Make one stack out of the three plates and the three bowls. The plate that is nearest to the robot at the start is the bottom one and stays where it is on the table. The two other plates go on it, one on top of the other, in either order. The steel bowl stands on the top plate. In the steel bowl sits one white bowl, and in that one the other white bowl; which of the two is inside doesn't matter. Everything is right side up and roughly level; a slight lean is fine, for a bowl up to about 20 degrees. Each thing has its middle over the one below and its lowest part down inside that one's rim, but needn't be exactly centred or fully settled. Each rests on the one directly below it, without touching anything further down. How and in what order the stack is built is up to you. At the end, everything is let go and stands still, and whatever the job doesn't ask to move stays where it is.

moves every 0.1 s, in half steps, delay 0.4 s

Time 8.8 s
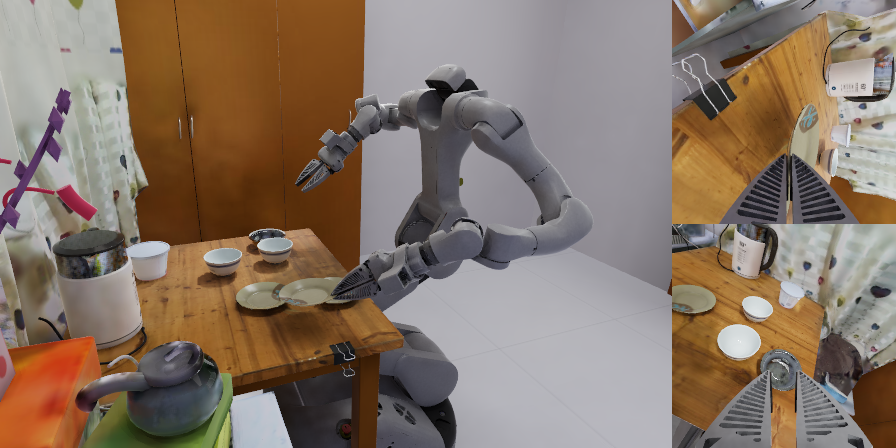C520 R473599617427563473439459568031e557560711 L496631490420554526450416523003e642580491

L532520529498516493496e490474481
L511510506
L504506499
L504506499
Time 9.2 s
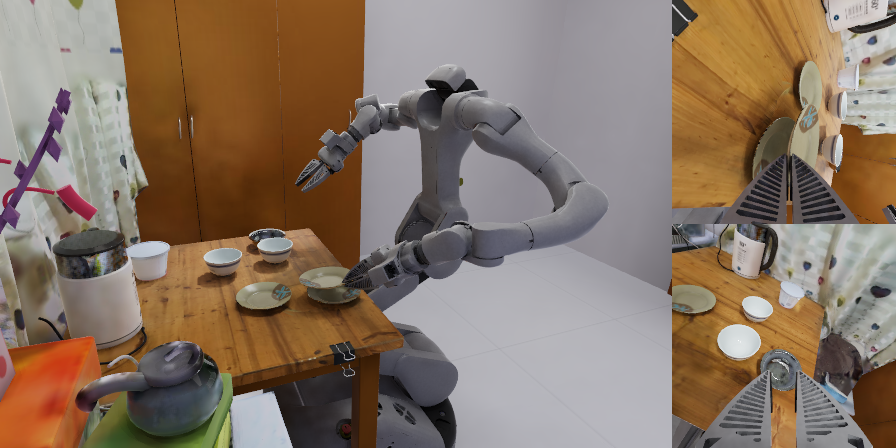C520 R473599617427563473439459568031e557560711 L506636514434557549458418539003e639567480

L503506499
L503504499
hold
hold
hold
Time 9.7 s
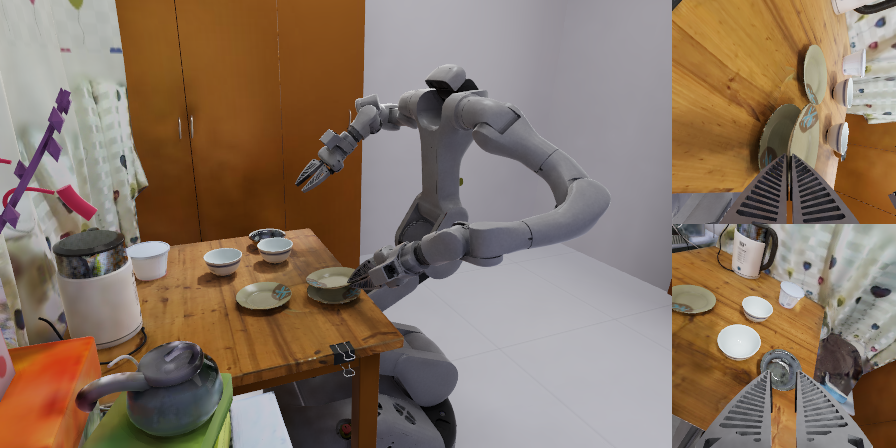C520 R473599617427563473439459568031e557560711 L508637516438559552458419541003e638565478

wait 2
L500512500
L499524502
L499520504
L497512501
L498512499
L498506499500498500514
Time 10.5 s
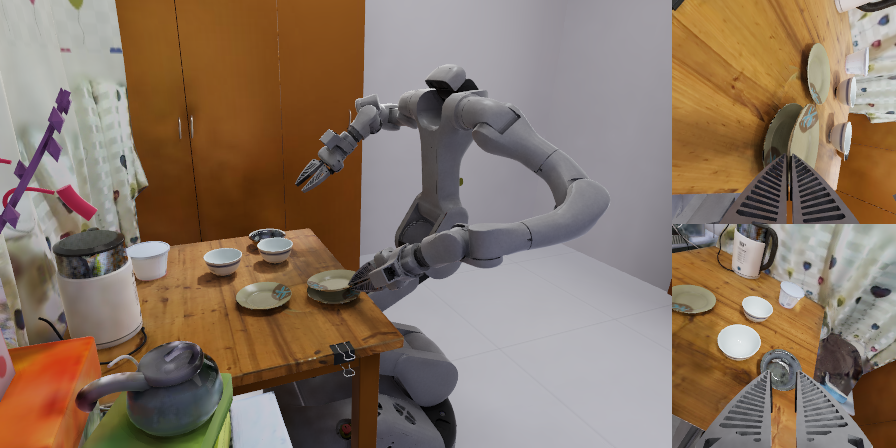C520 R473599617427563473439459568031e557560711 L509640516438560551458420542003e638565478

L497500501500498500512
L499498502502500501510
hold
hold
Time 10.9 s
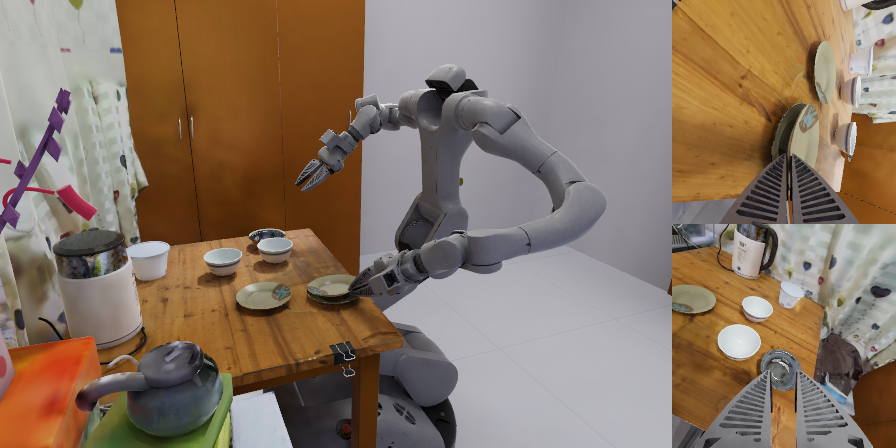C520 R473599617427563473439459568031e557560711 L509643516438560551458420542004e637567478

hold
L496504501490500488500
L493510502480500478500
L502506494478500477500
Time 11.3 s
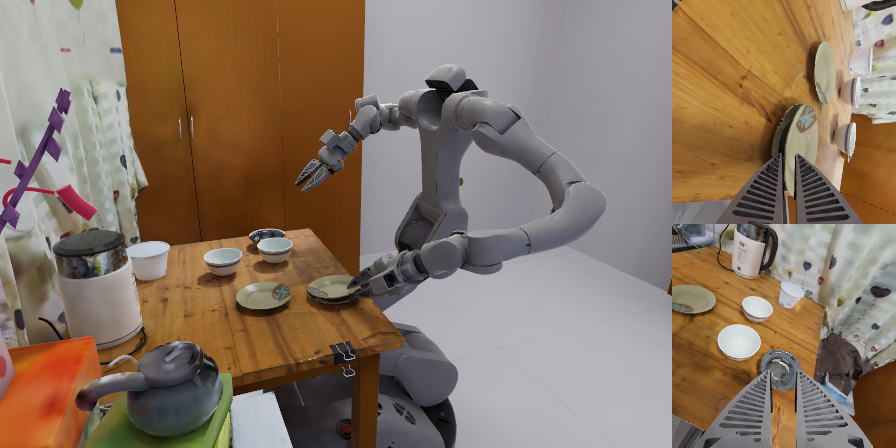C520 R473599617427563473439459568031e557560711 L509643516438559551458419542014e637567478

L513500488481500481500
L518498485490500488500
L517498487
L515482486
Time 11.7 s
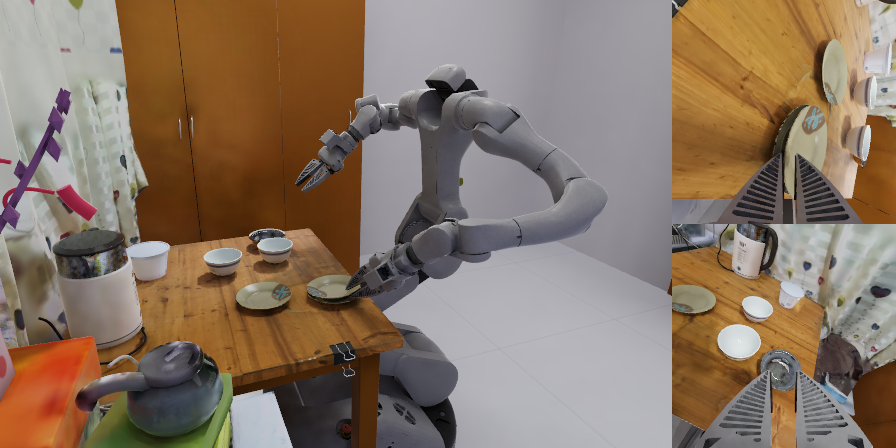C520 R473599617427563473439459568031e557560711 L508645516444569546450428548014e635563475

L515466486
L499466491506494508508
L484468498513486517508
L473470499516480521500
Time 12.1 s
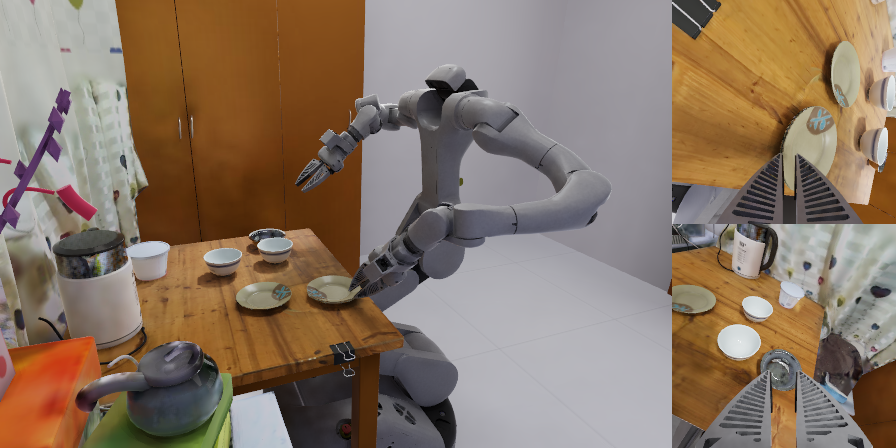C520 R473599617427563473439459568031e557560711 L511643513449576541445435552014e634558473

L468472499517478523500
L480484497510486514500
L496498499503494503500e510502508
Le503492497
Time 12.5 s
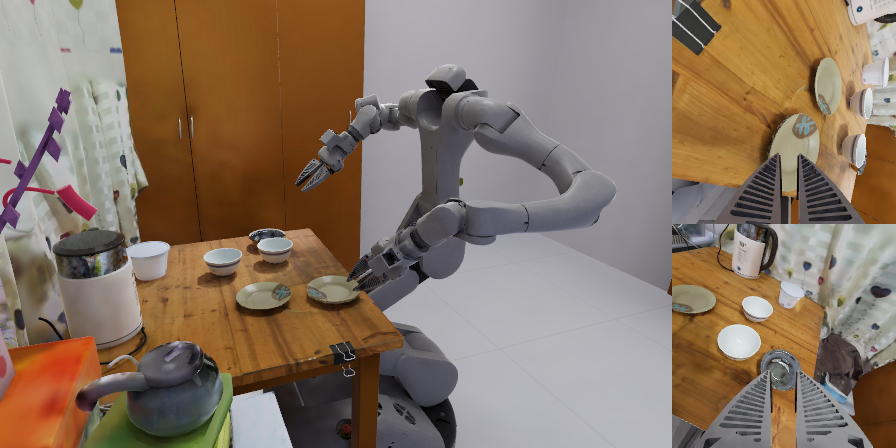C520 R473599617427563473439459568031e557560711 L508635511440569541447428545021e639560477

hold
hold
hold
hold
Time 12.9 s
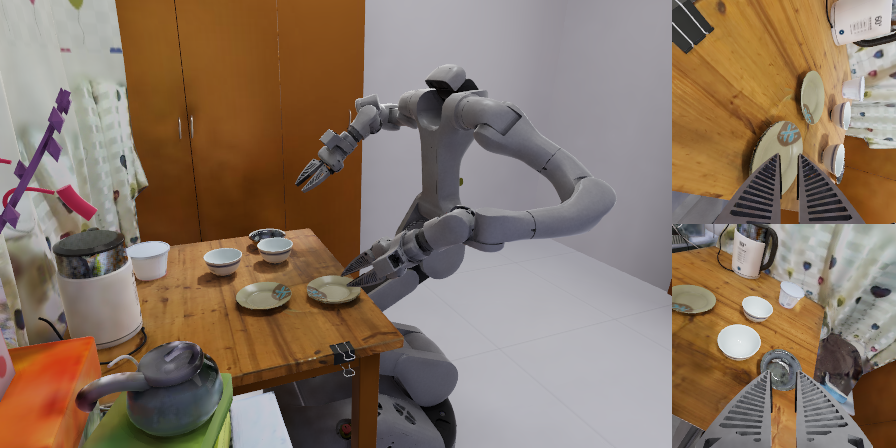C520 R473599617427563473439459568031e557560711 L505632511432561540450421536021e644565482

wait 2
L490502499502500501500e492506497
L462508493503496503500e475520493
L426512486506492506500e453536490
L398514483507490509500e431548484
L380512478505490510500e418548481
L374506478502492511500e409542480
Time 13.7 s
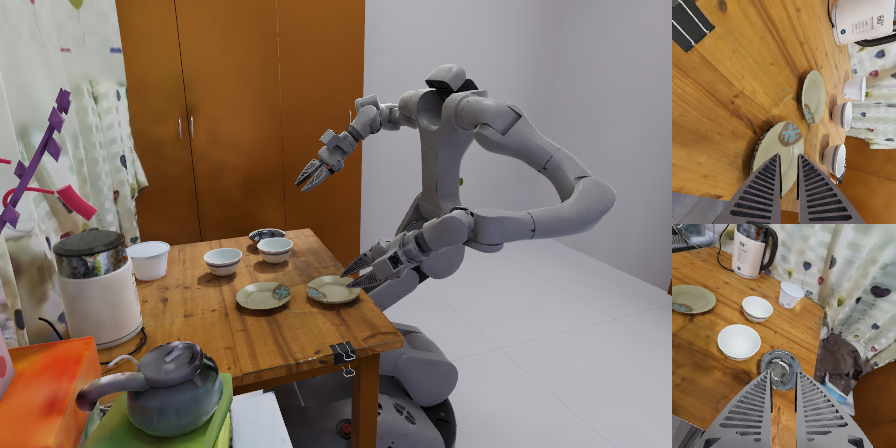C520 R473599617427563473439459568031e557560711 L503633511432561540450421535021e642566481

L381502481500494511500e411532481
L402496482499494508500e427520485
L435492485498496506500e453510490
L470492489e478504496
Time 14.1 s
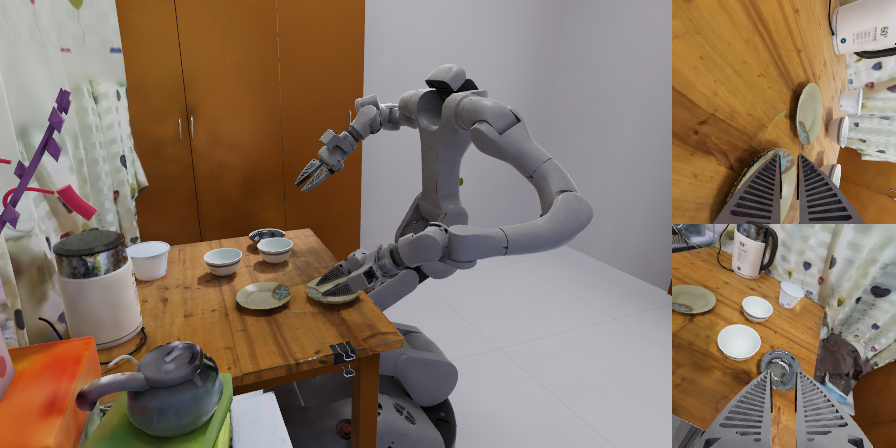C520 R473599617427563473439459568031e557560711 L485639510428556539452418529021e630574478

L489496494
L497498497
hold
hold
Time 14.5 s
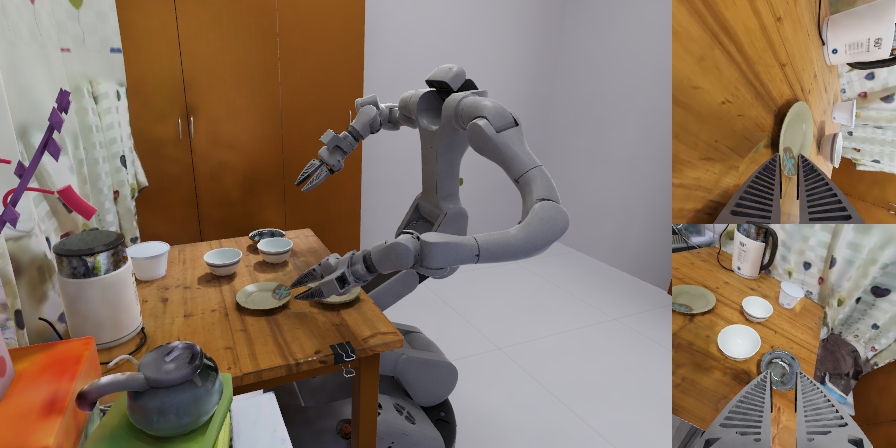C520 R473599617427563473439459568031e557560711 L469640508424554537454416528021e618578476

L493510502
L490520505
L488522504
L486520503
L487520506
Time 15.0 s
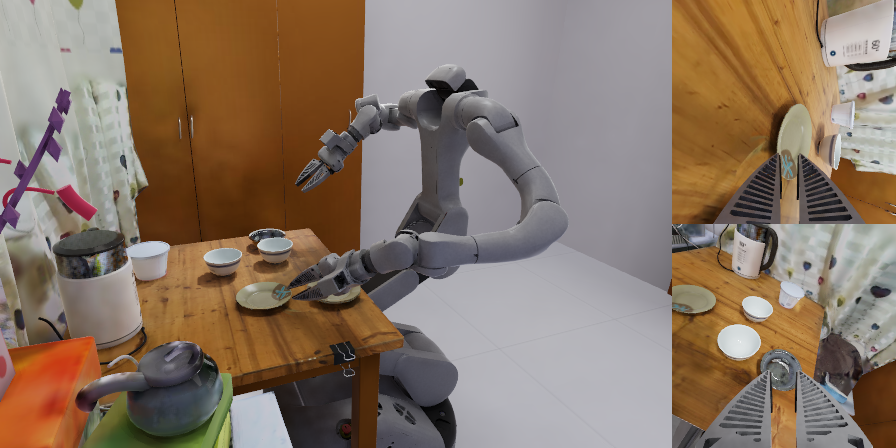C520 R473599617427563473439459568031e557560711 L468640508424553537454416528021e617578476

L487520506
L482514508
L477506511
L477500511
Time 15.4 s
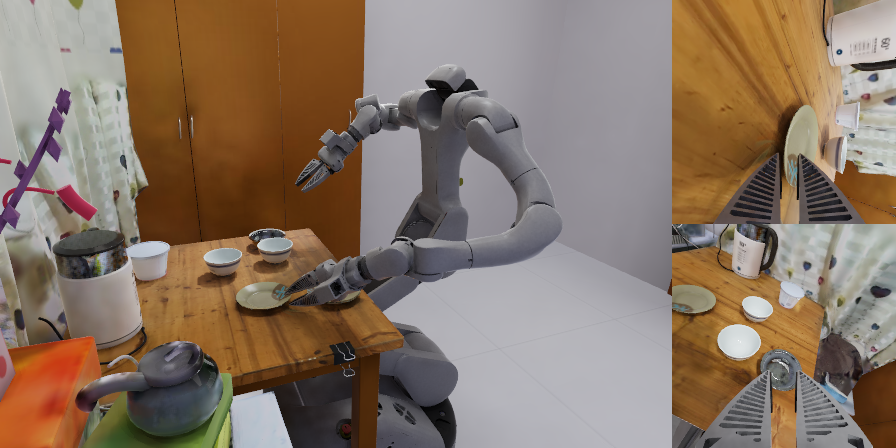C520 R473599617427563473439459568031e557560711 L466645508424554537454416528021e614580477

L478500507
L486500503500500500478
L494498500500500500478
L498500499500500500495
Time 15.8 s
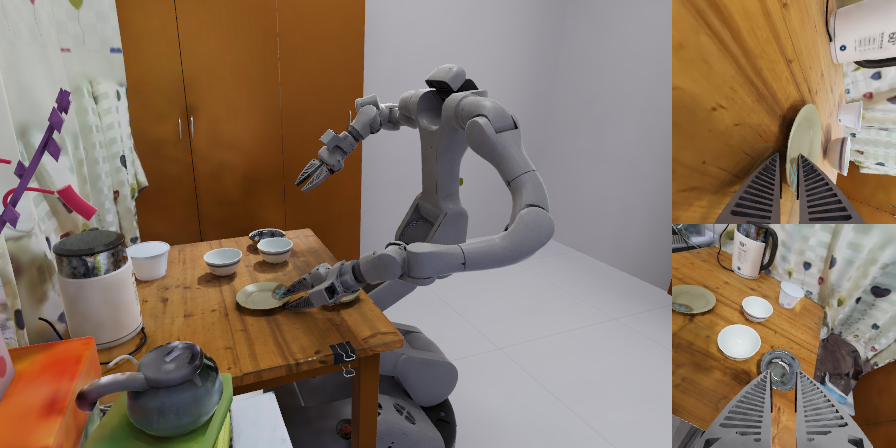C520 R473599617427563473439459568031e557560711 L463647511424553537455415528021e611582477

hold
hold
L504478501
L506456500
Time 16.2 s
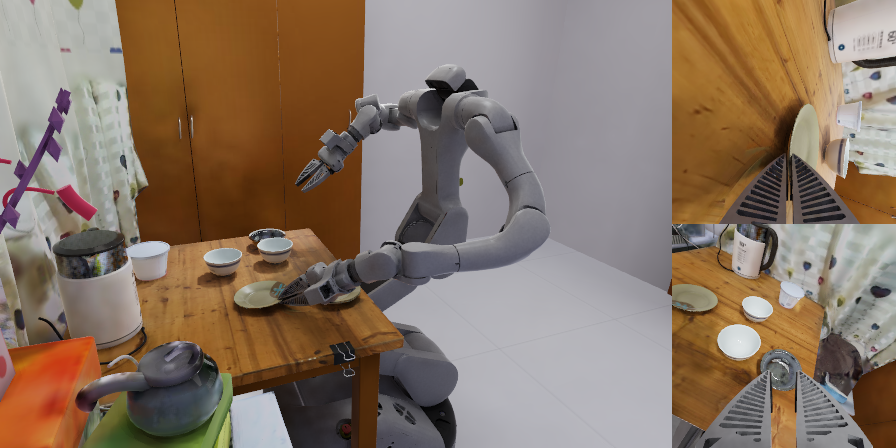C520 R473599617427563473439459568031e557560711 L460647511424553537455415528003e609583477

L533434503500504500496
L561426507499508497496
L582438514498512495496
L589448519498514495496
L558478516499510496496
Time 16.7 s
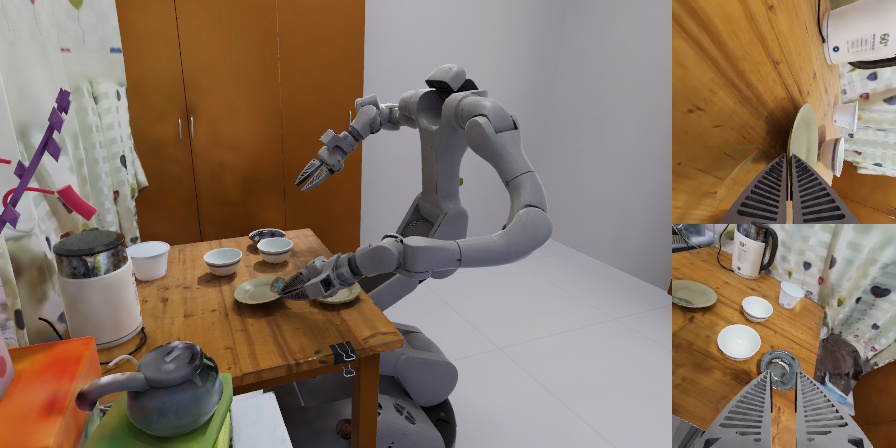C520 R473599617427563473439459568031e557560711 L462641511424553537455415528003e611581477

L524502515
L507502509
L504498506
L502498507
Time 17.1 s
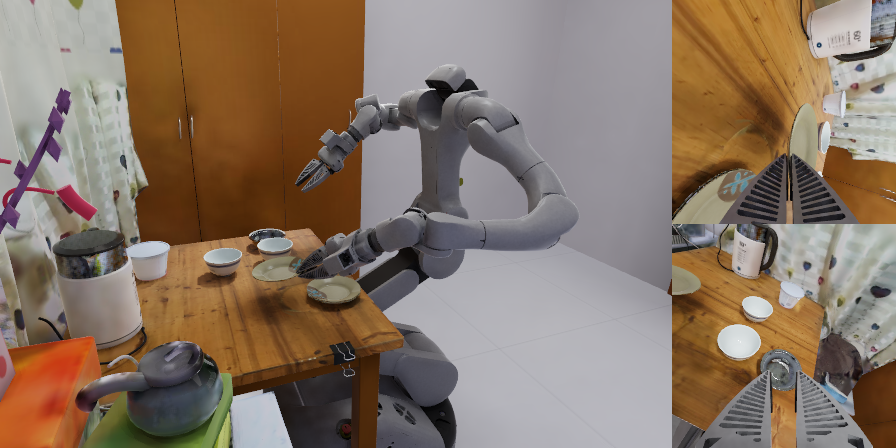C520 R473599617427563473439459568031e557560711 L475627511427555541455417532003e621573474

L502496507
L501498504
hold
hold
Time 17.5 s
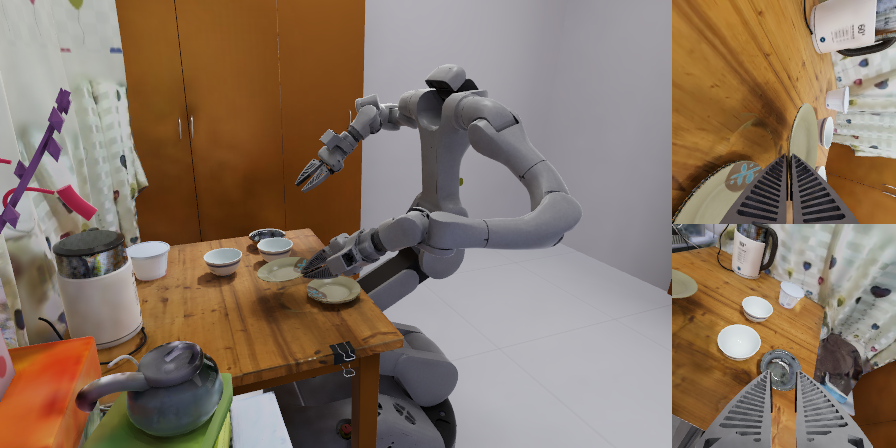C520 R473599617427563473439459568031e557560711 L477628512428556542454417532003e622572474

hold
L516504502499502502496e513498505
L557516506497508501496e540492512
L610536514497514497496e567482520
L645550522498518493496e580472524
L650552526498518489496e574468524
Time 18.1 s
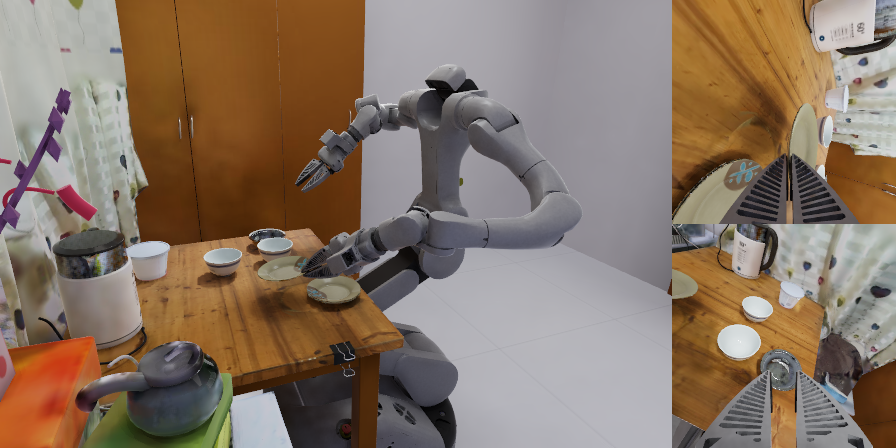C520 R473599617427563473439459568031e557560711 L477627513428555542455417533003e624571474

L611540523500514489496e551476518
L552522514502506494496e521490507
L515508501
L503504497
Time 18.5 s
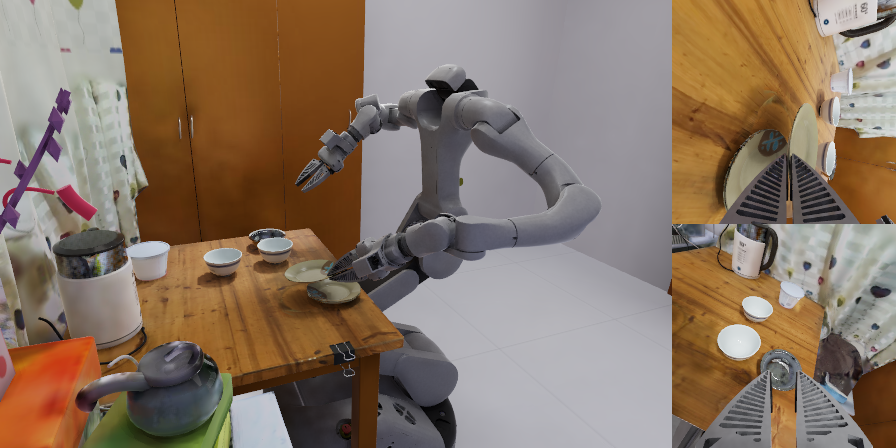C520 R473599617427563473439459568031e557560711 L498632514433557547458418539003e634567477

L501504496
L499504496
L499502496
hold
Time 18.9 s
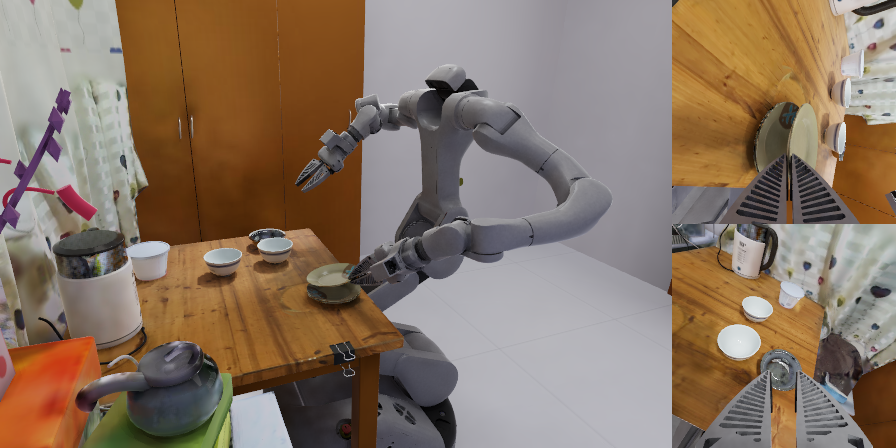C520 R473599617427563473439459568031e557560711 L509635517437559551457419541003e640565479

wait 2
L500514500
L500524500
L497520501
L496514499
L498512499
L499506502500500500514
L499500502500500500512
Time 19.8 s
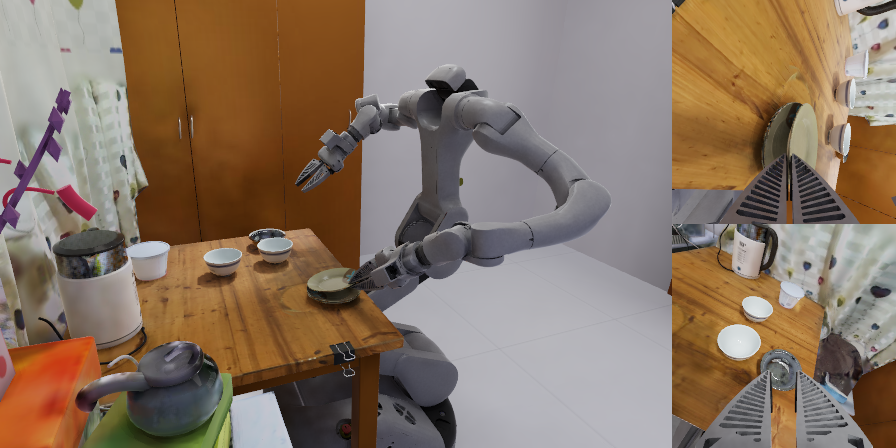C520 R473599617427563473439459568031e557560711 L509639516437559550457420541003e640566479

L499500502500500500510
hold
hold
hold
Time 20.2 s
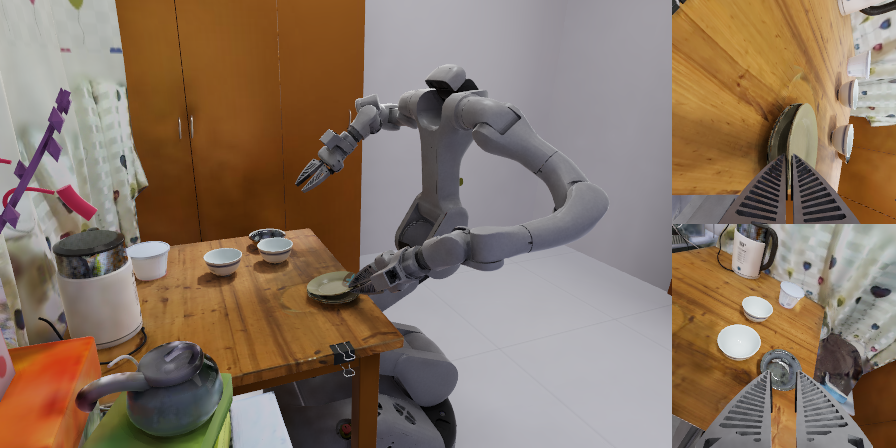C520 R473599617427563473439459568031e557560711 L509641516437559550457419541009e639567480

L496508501490502488500
L492516499480502478500
L496504492478500477500
L509496486481500481500
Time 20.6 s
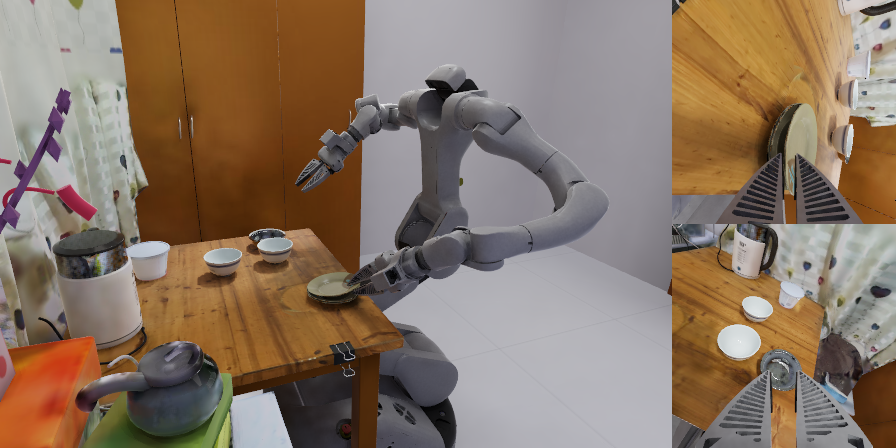C520 R473599617427563473439459568031e557560711 L509641516437559550457419541014e639567479

L515496486489502490500
L517498487
L525476483505500504500
L531458479510500508500
